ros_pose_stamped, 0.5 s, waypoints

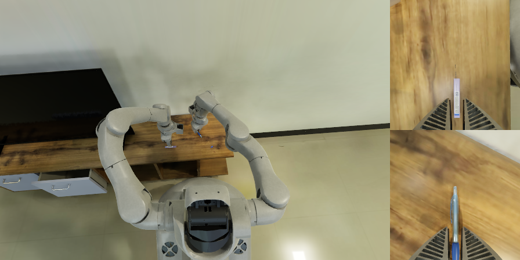R 607 12 19, 15 9 -99, 52 -85 0, 17. L 503 184 46, 0 0 -100, -100 1 0, 17. Camera -138 27 1264, 52 0 -86, -4 -100 -2
right_pose: {position: {x: 0.6068, y: 0.0123, z: 0.0193}, orientation: {x: -0.959, y: -0.271, z: -0.082, w: 0.023}}
right_gripper: {position: 0.0175}
left_pose: {position: {x: 0.5033, y: 0.1839, z: 0.0458}, orientation: {x: -0.705, y: 0.709, z: 0.000, w: 0.003}}
left_gripper: {position: 0.0174}

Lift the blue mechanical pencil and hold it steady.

right_pose: {position: {x: 0.6087, y: 0.0131, z: 0.0189}, orientation: {x: -0.958, y: -0.272, z: -0.084, w: 0.023}}
right_gripper: {position: 0.0170}
left_pose: {position: {x: 0.5034, y: 0.1838, z: 0.0459}, orientation: {x: -0.705, y: 0.709, z: 0.000, w: 0.003}}
left_gripper: {position: 0.0171}
